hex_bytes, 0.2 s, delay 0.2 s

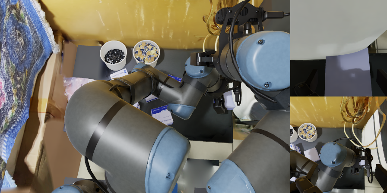R 163 586 290, 3 89 45, 100 -2 -3, 88. L 276 987 324, 47 88 -4, -7 0 -100, 87. Camera 1028, -3 95 32, 100 3 0

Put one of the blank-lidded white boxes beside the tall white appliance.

8008008008008008000007A882575B7767FC8F3000
